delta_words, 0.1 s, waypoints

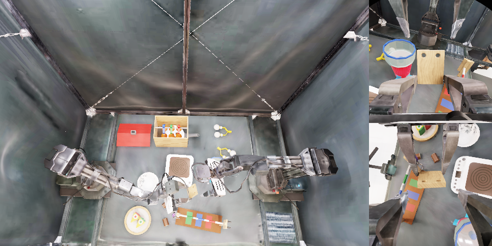R 85 936 155, -58 78 -25, -18 17 97, 68. L 34 996 133, 89 45 11, 20 -17 -96, 45. Camera 1233, 2 90 43, 100 -2 0

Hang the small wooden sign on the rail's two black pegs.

R right 0 tipaway 0 open 1 L up 1 tipaway 0 close 14
